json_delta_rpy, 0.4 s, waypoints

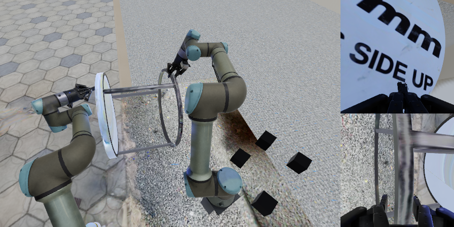R 711 -402 576, 18 36 -91, 28 87 40, 42. L 869 88 588, 30 -92 -26, 91 19 36, 1. Camera -69 118 1321, 53 -34 -77, -54 -84 0

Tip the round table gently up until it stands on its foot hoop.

{"right": {"position": {"x": -0.1, "y": -0.5, "z": -0.7}, "rotation": {"roll": 0.0, "pitch": 0.1, "yaw": 0.0}}, "left": {"position": {"x": -1.7, "y": -2.8, "z": -1.5}, "rotation": {"roll": 0.0, "pitch": 0.1, "yaw": 0.0}, "grip": 0.00}}
